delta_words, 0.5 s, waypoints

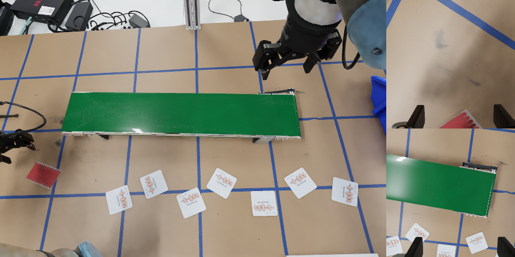R 173 451 326, 1 100 6, 99 -2 14, 87. L -610 760 257, 1 100 1, 84 -1 54, 79. Camera 811, -5 91 40, 100 5 0

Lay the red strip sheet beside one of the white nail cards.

L right 54 down 15 near 59 tipnear 1 ccw 37 close 1
